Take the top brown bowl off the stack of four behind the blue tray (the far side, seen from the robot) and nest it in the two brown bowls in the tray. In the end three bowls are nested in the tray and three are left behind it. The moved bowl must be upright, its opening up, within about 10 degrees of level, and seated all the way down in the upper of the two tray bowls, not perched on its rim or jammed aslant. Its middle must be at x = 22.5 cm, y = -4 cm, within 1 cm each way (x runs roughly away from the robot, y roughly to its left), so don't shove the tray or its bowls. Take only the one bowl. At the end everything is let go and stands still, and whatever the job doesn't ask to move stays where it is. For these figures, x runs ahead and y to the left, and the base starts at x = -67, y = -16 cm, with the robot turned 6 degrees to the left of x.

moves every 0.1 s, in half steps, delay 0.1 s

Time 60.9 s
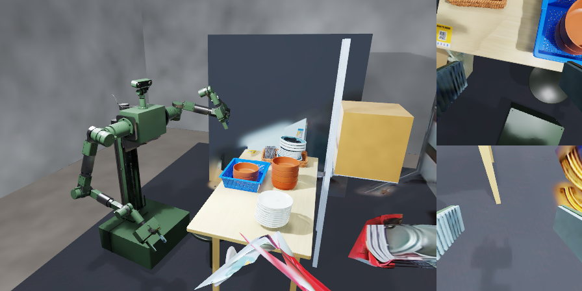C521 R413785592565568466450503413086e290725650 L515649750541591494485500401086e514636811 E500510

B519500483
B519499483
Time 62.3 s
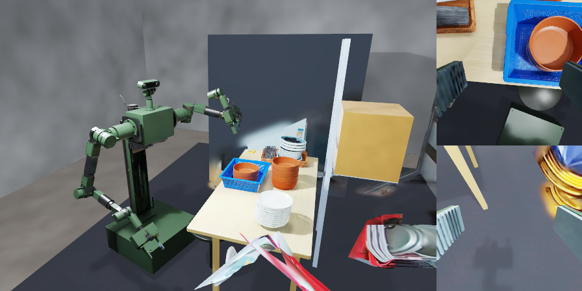C521 R411785577560568458441503420086e295725649 L531649723540591489473500404086e537636783 E500510

B520500483
B520500483
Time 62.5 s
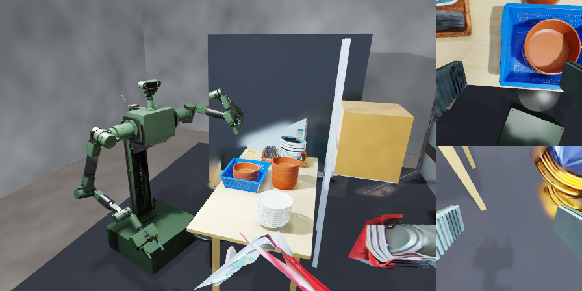C521 R411785575559568457439503421086e296725649 L533649719540591488472500404086e540636779 E500510

B520500483
B519500483
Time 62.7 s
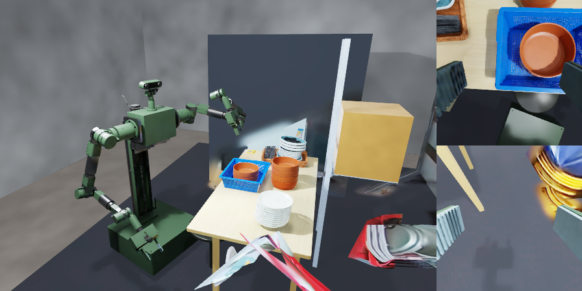C521 R410785573559568457438503422086e297725648 L535649715540591488470500405086e543636775 E500510

B519500483
B519500483
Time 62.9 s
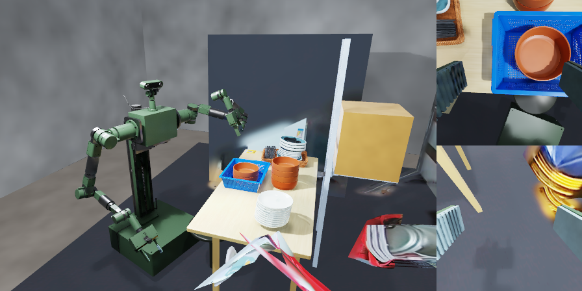C521 R410785571558568456437503423086e298725648 L536649711539591487469500405086e545636770 E500510

B519500483
B520500483
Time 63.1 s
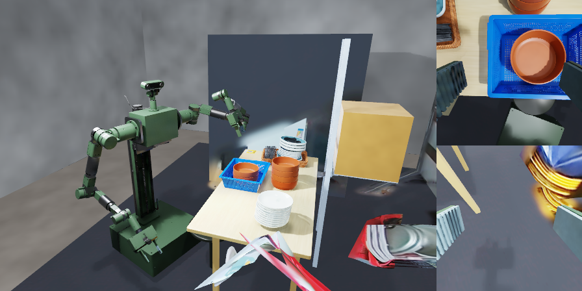C521 R409785569557568455436503424086e298725648 L538649706539591486467500406086e548636766 E500510

B520500483
B520500483
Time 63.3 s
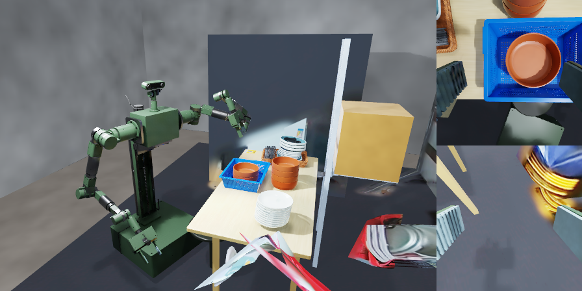C521 R409785567557568454434503425086e299725648 L540649702539591486466500406086e551636762 E500510

B520500483
B519500483
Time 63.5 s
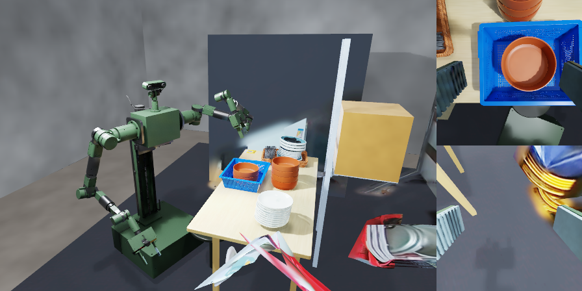C521 R408785565556568453433503426086e300725648 L541649698539591485464500407086e553636757 E500510

B514500488
B509500493
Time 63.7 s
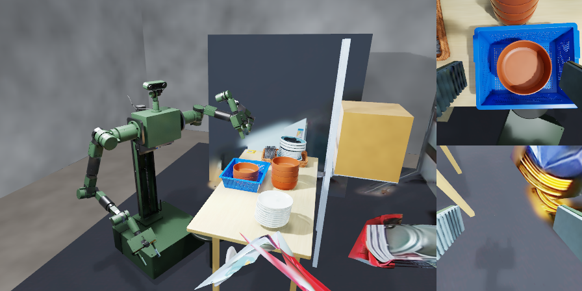C521 R408785563555568452432503427086e301725647 L543649694538591484462500407086e556636753 E500510

B505500497
hold
